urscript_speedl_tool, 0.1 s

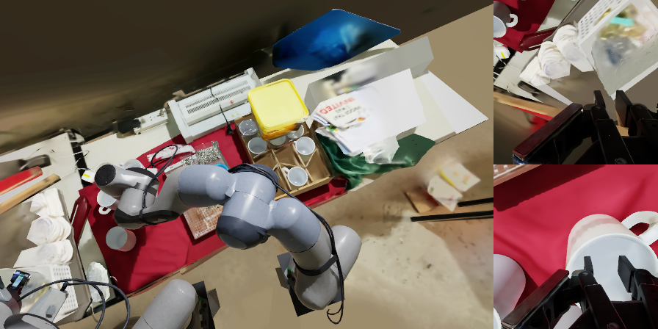R -416 1133 258, 1 100 -1, 13 -1 -99, 33. L -558 742 -50, -47 86 19, -38 1 -93, 20. Camera 1200, 0 94 35, 100 0 0

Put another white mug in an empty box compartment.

speedl(in_tool([0.002, 0.004, 0.002, -0.01, 0.02, 0.00]), a=5) # right
rq_move(42) # right
speedl(in_tool([0.000, 0.000, 0.000, 0.00, 0.00, 0.00]), a=5) # left
rq_move(197) # left
